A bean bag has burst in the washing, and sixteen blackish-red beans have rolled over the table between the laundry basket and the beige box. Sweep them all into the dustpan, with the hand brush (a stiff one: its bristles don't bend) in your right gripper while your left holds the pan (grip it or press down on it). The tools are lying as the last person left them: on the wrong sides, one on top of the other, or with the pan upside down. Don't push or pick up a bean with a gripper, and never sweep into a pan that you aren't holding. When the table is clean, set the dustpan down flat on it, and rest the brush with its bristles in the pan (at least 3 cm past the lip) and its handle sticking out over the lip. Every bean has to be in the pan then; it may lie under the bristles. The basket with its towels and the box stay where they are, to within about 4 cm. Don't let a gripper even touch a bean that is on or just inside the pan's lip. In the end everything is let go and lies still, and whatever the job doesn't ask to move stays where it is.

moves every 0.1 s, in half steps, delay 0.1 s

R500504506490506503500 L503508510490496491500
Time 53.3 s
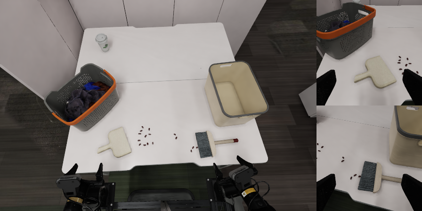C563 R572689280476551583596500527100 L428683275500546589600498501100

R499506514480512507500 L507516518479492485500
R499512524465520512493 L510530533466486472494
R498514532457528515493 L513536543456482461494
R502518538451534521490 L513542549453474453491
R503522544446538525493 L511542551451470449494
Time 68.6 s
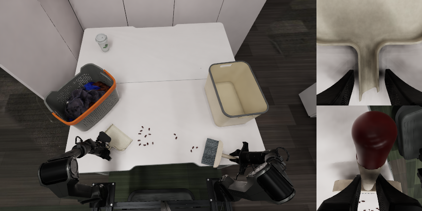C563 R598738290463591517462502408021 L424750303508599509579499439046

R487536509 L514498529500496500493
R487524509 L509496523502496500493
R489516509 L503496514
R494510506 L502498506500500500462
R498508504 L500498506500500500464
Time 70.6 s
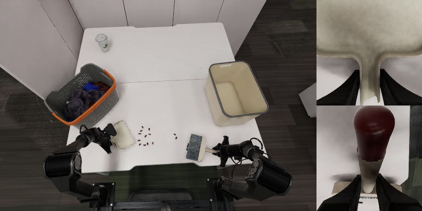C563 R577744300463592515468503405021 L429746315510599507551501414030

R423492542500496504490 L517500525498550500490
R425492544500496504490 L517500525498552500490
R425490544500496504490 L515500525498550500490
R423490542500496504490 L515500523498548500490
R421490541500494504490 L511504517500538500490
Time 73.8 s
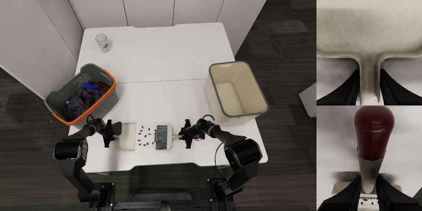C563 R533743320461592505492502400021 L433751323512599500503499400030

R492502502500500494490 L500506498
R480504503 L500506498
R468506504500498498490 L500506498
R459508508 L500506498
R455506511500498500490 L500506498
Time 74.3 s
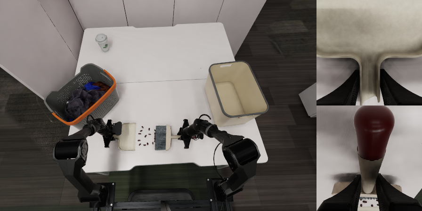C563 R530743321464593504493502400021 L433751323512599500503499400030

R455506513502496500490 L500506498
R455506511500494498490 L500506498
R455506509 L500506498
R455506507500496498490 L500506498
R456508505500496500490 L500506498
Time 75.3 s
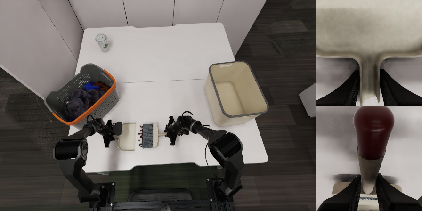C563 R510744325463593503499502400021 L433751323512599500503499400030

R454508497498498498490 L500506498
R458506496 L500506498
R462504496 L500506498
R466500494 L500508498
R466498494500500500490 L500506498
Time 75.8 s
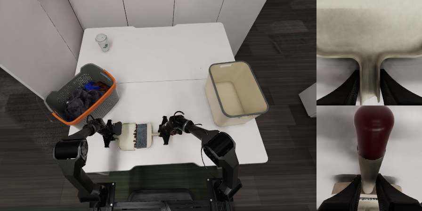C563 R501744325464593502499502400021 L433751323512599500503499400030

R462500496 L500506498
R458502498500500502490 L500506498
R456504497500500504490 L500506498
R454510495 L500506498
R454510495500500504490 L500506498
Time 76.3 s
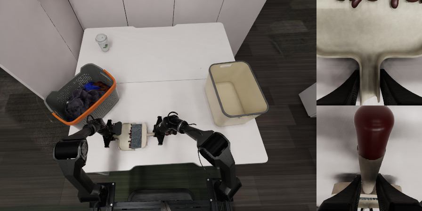C563 R494743325463593502500502400021 L433751323512599500503499400030

R454508497 L500506498
R468506498 L500506498
R482506499 L500506498
R494504500 L500506498
R498504498 L500506498
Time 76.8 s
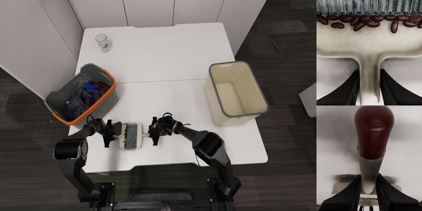C563 R487744324461592502500502400021 L433751323512599500503499400030

R498504500 L500506498
R498504500 L500506498
R498504500 L500506498
L500506498
L500506498
L500506498
L500506498
L500506498
L500506498
L500506498
L500506498
L500506498
R490502499 L500506498
R482500501 L500506498
R478502501500498504490 L500504498
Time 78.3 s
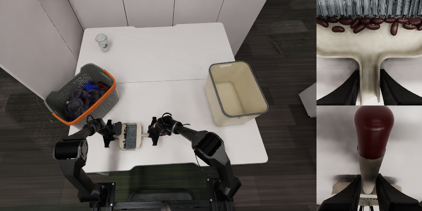C563 R486744324461592502500502400021 L433751323512599500503499400029

R480502503500498506490 L500504498
R492514504499498514490 L500504498
R500526502499498522490 L500502498
R504528502501500524490
R508524506501502522490 L500502498
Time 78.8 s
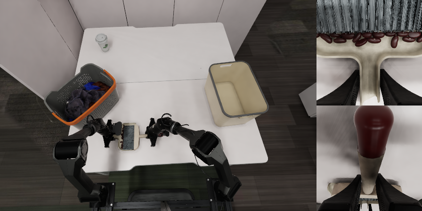C563 R483747324454589500502501400021 L433751323512599500503499400029

R508514506501502514490
R506506506500502506490
R506500506
R506498504
R506500506
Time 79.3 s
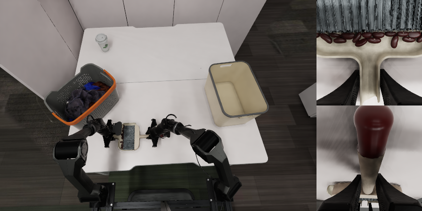C563 R483750324448585500502501400021 L433751323512599500503499400029

R506500506
R506498506
R506500504
R504500502
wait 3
R502500500500500500526 L500502498500498500522
R502500500500500500526 L500502498500498500522
R500498500500500500520 L500502498500498500517
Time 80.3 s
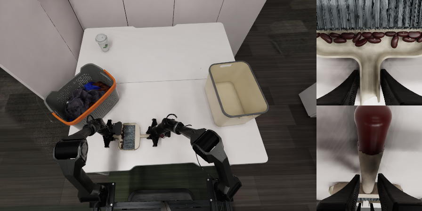C563 R484750324448585501501501400034 L432751323512599500503500400040

R496496500 L502500494
R496496500 L502500492
R496496500 L502500492
R496496500 L502500492
R496494500 L502498492
R498492500 L500494492
R498466502 L501470490
R498442500 L502446492
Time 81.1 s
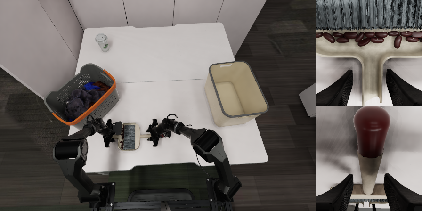C563 R484750325448585501499500400045 L432751323512599501503501400049

R508420494 L495420486
R515410485 L485404481
R528410474 L472400472
R538416466 L460402464
R542434462 L460414464
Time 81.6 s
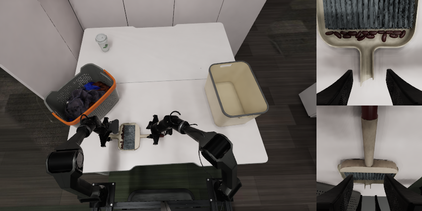C563 R485733323446584503498502400045 L431736321512599501504500400049

R540446466 L464424466
R529470478 L475450476
R519490487 L487470485
R512502493 L492482492
R510506495 L494486494
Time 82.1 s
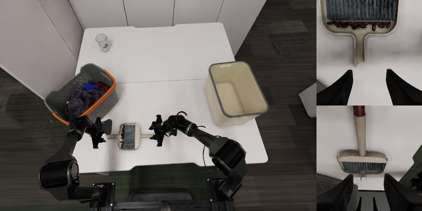C563 R490723319446584502499502400045 L426727317513599500505500400049

R510504495 L494486496
R508504494 L494486496
R506502496 L494488496
R504502498 L496492498
L498496500
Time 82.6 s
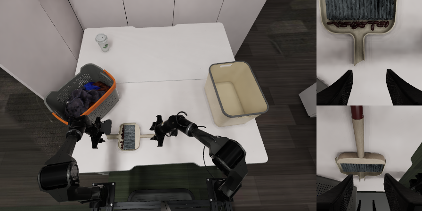C563 R491724319447585501500501400045 L426725316512599500504500400050

hold
hold
hold
hold
hold
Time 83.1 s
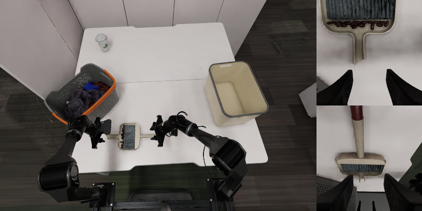C563 R491724319447585501500501400045 L426725316512599500504500400050

hold
hold
hold
hold
hold
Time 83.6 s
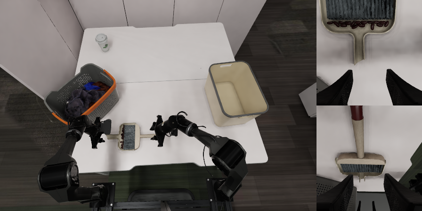C563 R491724319447585501500501400045 L426725316512599500504500400050

hold
hold
hold
hold
hold
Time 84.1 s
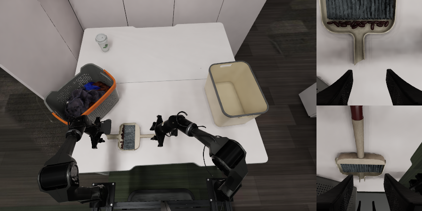C563 R491724319447585501500501400045 L426725316512599500504500400050

done
